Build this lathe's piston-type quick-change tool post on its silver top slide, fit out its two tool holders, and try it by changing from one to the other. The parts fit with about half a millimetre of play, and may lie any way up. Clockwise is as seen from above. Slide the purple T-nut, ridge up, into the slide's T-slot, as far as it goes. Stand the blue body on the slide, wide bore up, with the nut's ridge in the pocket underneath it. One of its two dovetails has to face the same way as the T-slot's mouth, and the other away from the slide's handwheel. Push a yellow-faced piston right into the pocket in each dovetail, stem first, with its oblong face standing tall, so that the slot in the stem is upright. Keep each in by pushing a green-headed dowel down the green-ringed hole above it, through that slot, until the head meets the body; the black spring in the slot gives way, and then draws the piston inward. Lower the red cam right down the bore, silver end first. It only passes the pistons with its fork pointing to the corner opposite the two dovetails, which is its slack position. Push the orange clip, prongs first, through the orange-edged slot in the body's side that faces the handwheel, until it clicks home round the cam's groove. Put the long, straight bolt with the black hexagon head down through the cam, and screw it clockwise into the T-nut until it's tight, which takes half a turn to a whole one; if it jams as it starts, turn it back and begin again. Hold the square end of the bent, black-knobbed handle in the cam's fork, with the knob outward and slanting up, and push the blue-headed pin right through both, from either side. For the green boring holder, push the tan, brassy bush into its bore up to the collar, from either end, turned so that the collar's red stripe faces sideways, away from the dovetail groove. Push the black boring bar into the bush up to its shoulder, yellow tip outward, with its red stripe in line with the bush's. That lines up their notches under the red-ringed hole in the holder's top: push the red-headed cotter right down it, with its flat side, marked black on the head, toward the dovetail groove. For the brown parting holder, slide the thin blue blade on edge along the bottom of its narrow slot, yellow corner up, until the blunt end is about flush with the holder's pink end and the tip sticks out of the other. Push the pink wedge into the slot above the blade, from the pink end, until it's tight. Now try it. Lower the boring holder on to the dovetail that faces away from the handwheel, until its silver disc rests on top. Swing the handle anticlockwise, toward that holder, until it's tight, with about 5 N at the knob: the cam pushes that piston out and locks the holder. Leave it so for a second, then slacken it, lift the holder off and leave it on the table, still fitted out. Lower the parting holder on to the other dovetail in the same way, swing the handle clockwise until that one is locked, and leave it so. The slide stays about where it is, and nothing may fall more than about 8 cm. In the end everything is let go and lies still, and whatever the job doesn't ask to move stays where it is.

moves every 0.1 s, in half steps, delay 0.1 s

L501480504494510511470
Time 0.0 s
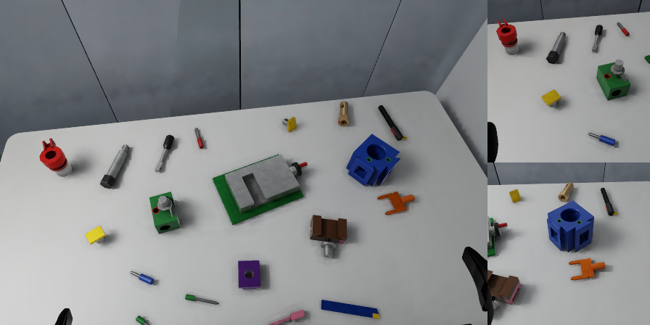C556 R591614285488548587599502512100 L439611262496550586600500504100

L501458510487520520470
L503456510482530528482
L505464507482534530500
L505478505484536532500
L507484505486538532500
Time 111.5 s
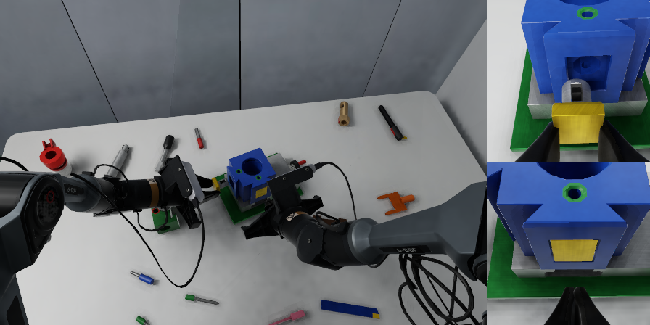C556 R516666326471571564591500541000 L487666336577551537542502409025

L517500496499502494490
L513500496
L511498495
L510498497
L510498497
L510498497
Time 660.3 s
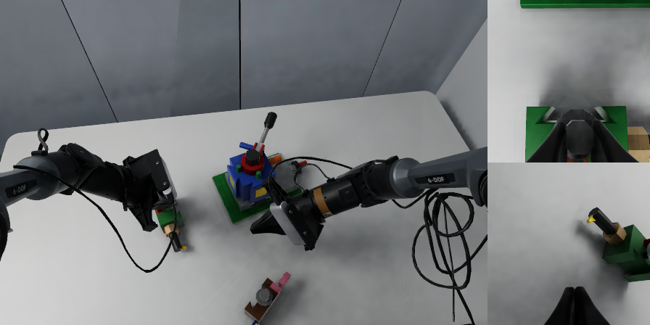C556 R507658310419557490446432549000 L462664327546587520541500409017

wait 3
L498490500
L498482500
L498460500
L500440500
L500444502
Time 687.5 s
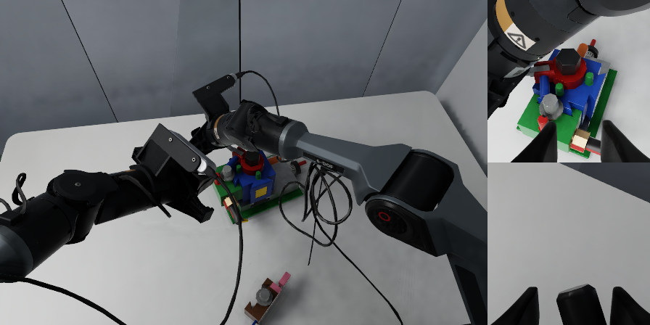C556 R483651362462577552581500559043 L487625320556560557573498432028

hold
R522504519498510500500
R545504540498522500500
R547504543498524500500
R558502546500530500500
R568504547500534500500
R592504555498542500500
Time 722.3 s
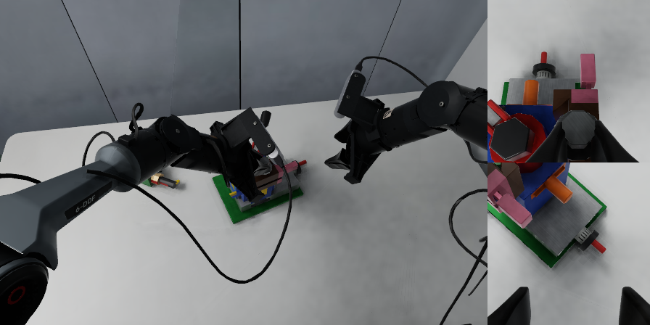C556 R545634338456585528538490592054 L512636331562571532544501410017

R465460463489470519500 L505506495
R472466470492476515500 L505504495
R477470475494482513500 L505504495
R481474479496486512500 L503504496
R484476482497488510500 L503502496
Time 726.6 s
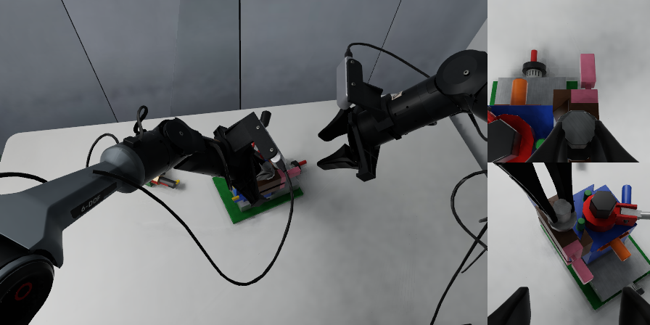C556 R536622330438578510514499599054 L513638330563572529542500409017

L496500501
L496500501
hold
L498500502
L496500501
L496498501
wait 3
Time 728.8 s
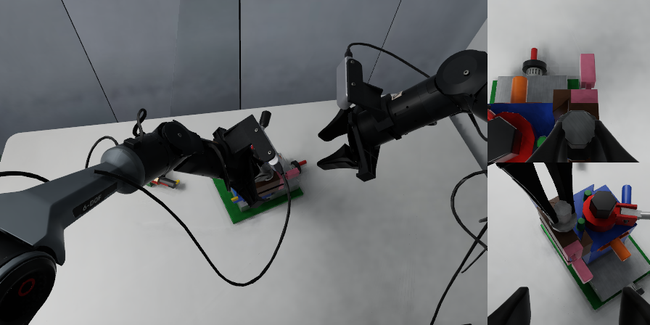C556 R536622330438578510514499599054 L513640330564571529542500409017

L500506500
L500506498
L500504498
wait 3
L500506498
L500512498
L500524500
L500534500
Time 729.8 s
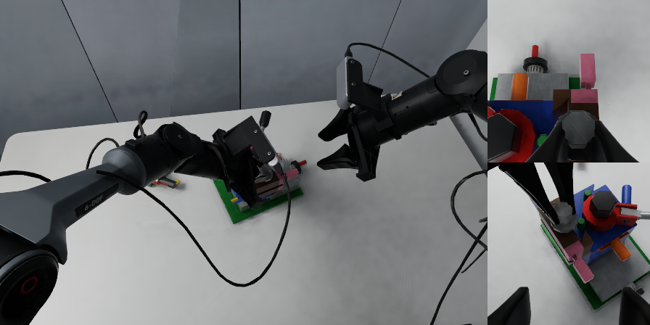C556 R536622330438578510514499599054 L512641330563571530543500410017

L500540500
L500540498
L500528500
L500522500
L500520500
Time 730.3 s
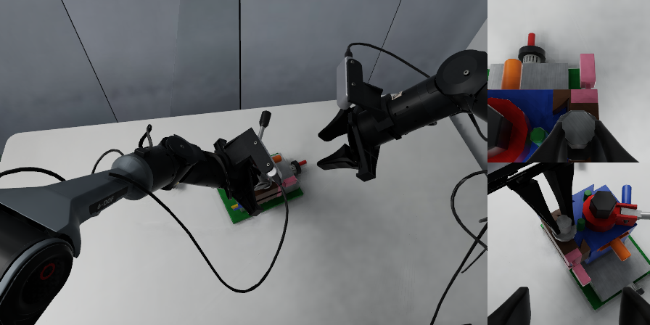C556 R536622330438578510514499599054 L512648330563572530543500410017

L500520500
L500520500
L500516500
L500512500
L500508500
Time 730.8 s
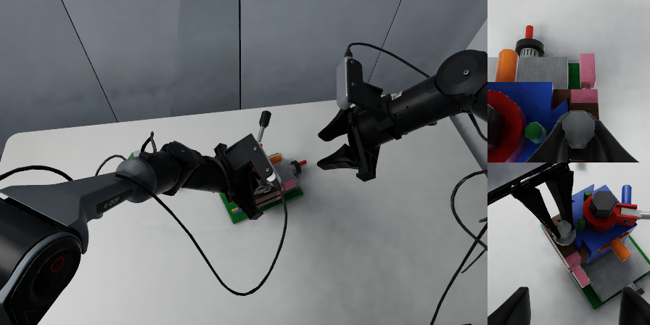C556 R536622330438578510514499599054 L512652330563572530543500410017

L500508500
L500506500
L498506500
L498508498500500502490
L498508498
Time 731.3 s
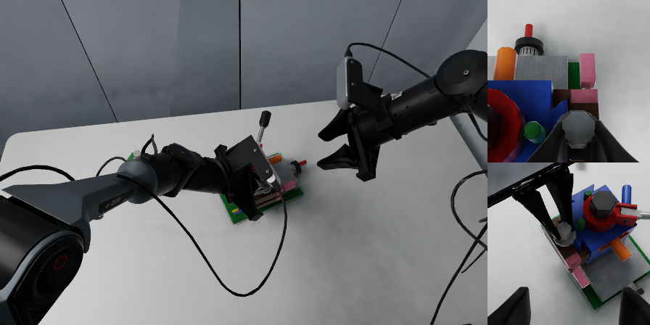C556 R536622330438578510514499599054 L512653330563571530543500410017

L498508498
L496508499
L496508499
L496508499
L498508498
L498508498
L498506498
L498506498
L498506498
L498506498
L498506498
L498506498
L498504498
L498504498
L498504498
L498504498
L498504498
L498504498
L498504500
L498504500
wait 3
R497486506488512498510
R494470513478522495510
R494468517471534492506
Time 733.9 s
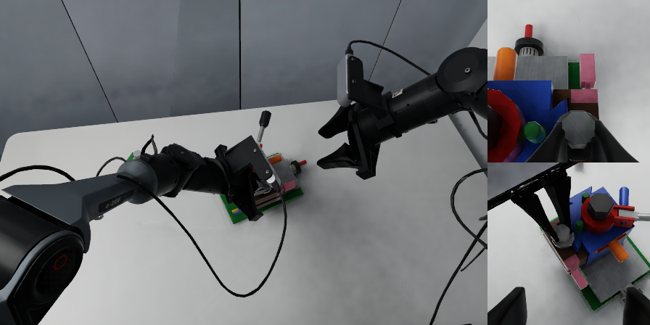C556 R536620331437577510516500599061 L512653330563571530543500410017

R496480518467536490500
R496494518465538487500
R497500520467540488500
R495504526471542488500
R494504531475544491500
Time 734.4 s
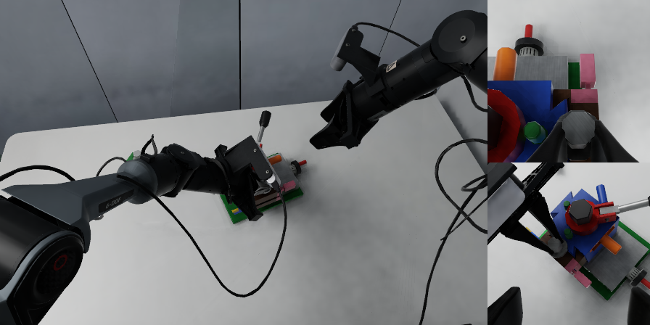C556 R534613335444582510541517590064 L512653330563571530543500410017

R493506537477546491500
R491508537479546493500
R491512537479546493500
R489514537481546493500
R489516537481548493500
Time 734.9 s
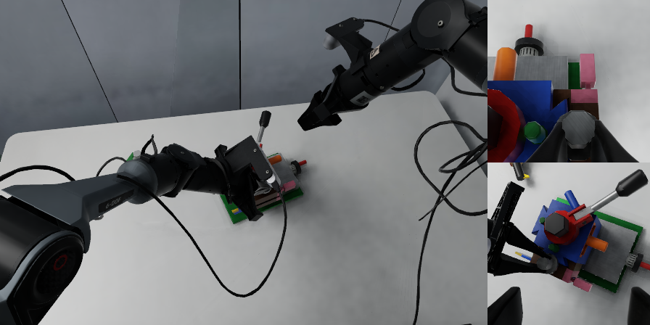C556 R532612342451586515567526570064 L512653330563571530543500410017

R489518535482548496500
R489520535482548496500
R487522535482548496500
R485522536484548496500
R487526535484548496500
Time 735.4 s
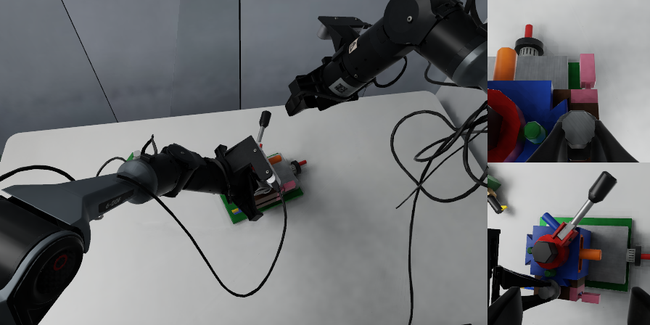C556 R529614348457588519585532542064 L512653330563571530543500410017

R488530533486548496500
R488532531486548496500
R488534531486548496500
R486536530488550496500
R486538530488550496500
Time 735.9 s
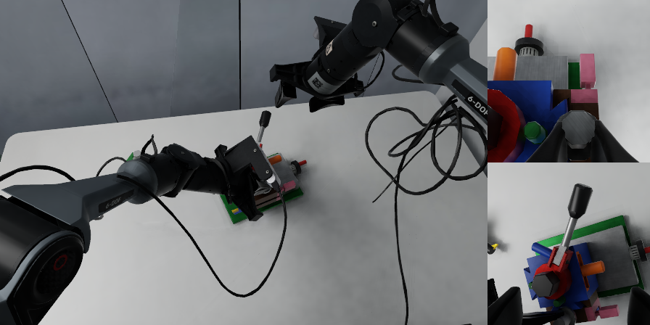C556 R526618354466591523594533509064 L512653330563571530543500410017

R486540528488550496500
R488544529490550497500
R488548527490548497500
R486550528492548497500
R484550532494550499500
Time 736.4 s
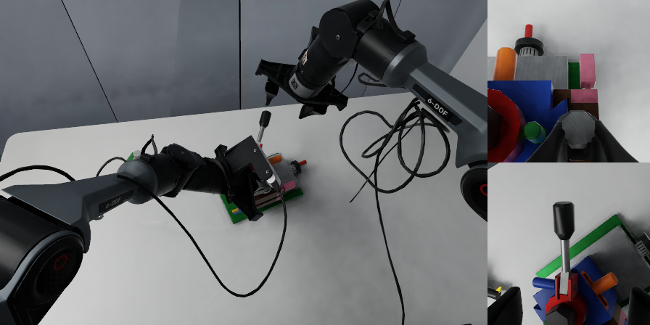C556 R522625358475593526591532475064 L512653330563571530543500410017

R481552536498548500500
R481550536500544502500
R483540534504534501500
R486534530506526501500
R488528527506522501500
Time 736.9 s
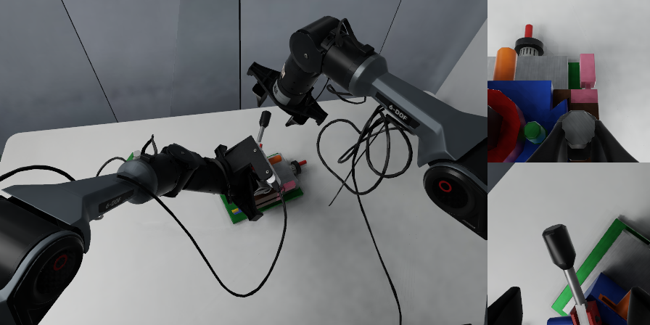C556 R519634363482594529580531448064 L512653330563571530543500410017

R489524525506518501500
R489522523504514501500
R491522521504512501500
R491520519504510501500
R493520519506512501500
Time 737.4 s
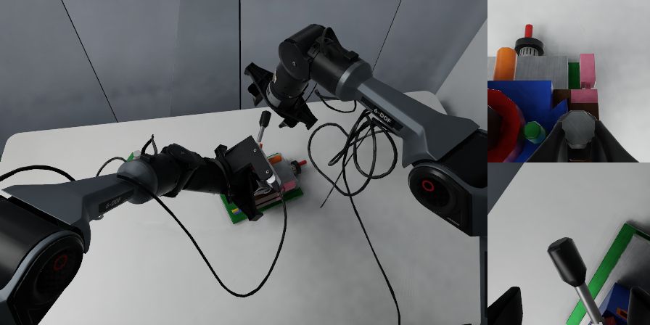C556 R517638366484594532574532440064 L512653330563571530543500410017

R491520519506510499500
R494516515504506499500
R496512512
R499508510
R499506508
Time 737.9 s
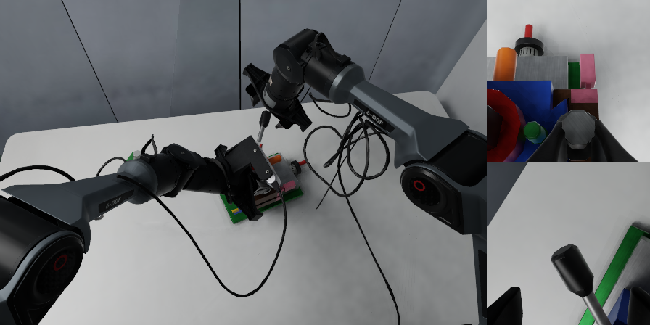C556 R516640367485593533570533437064 L512653330563571530543500410017

R501508506
R501510506
R501508504
R499506504
hold
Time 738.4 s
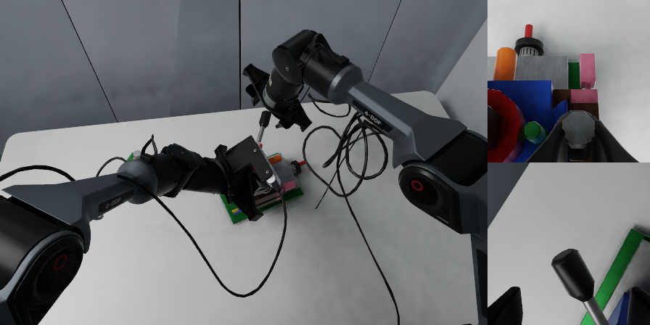C556 R516640368486593534571533437064 L512653330563571530543500410017

hold
hold
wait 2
R499518508
R498536516
R495550522500502500500
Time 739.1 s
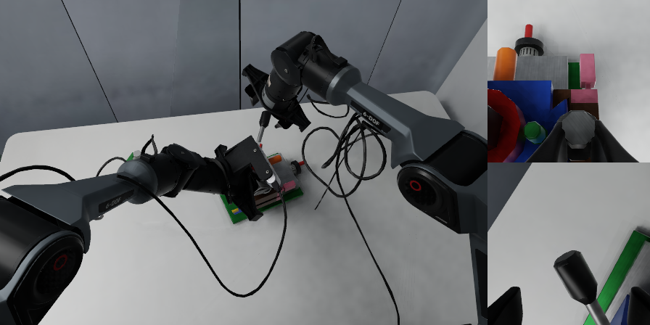C556 R516642369486593534571534438064 L512653330563571530543500410017

R495554524
R497546522
R497536522
R500518516502502502494
R504502513504502503494
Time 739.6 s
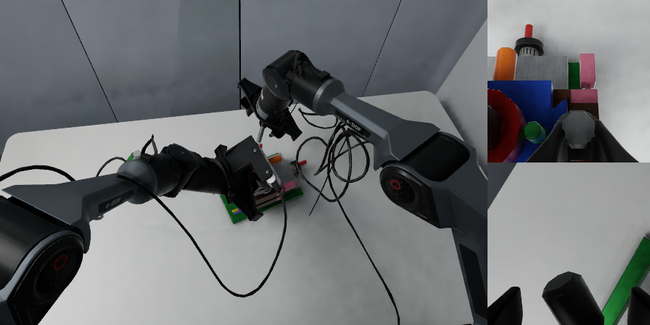C556 R513652371487593533571532438063 L512653330563571530543500410017

R505494511
R507496507
R507494505
R507494505
R534496490500504500500
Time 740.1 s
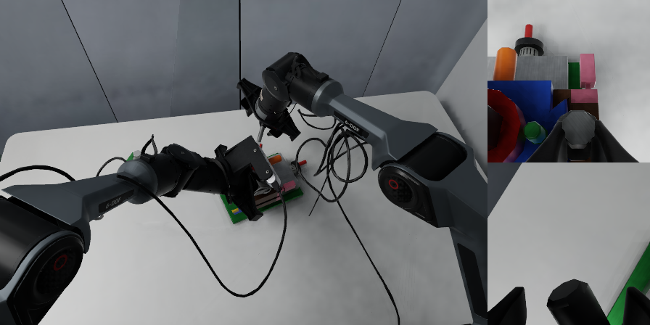C556 R513653372486593535571534438059 L512653330563571530543500410017

R560498474500506500500
R567496468500508500500
R565494464502510502500
R564496458502512502500
R559496449502512502500
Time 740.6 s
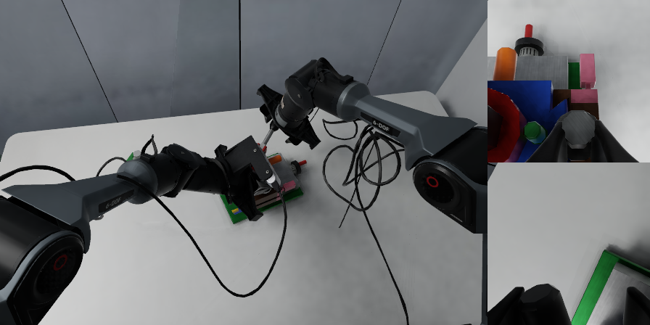C556 R525653366488593534568533434059 L512653330563571530543500410017

R555498447502512500500
R544498441502512500500
R534498438500512500500
R525502433498512500500
R517504434496510499500
